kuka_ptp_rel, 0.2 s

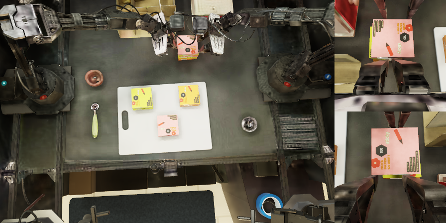R joints -30 -8 45 32 29 -54, 126 -137 87, -1 51 -86, 100 -1 -1, 40. L joints 19 17 13 -27 26 39, 138 -40 88, 0 -60 -80, -100 -2 1, 4. Camera -312 13 1002, 20 -1 -98, -5 -100 0

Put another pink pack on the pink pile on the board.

R: PTP_REL {A1 9.38, A2 -1.89, A3 0.84, A4 -8.52, A5 -2.62, A6 16.05}
R: GRIP(39.9)
L: PTP_REL {A1 -5.14, A2 -4.24, A3 4.62, A4 6.77, A5 -2.00, A6 -10.09}
L: GRIP(3.2)
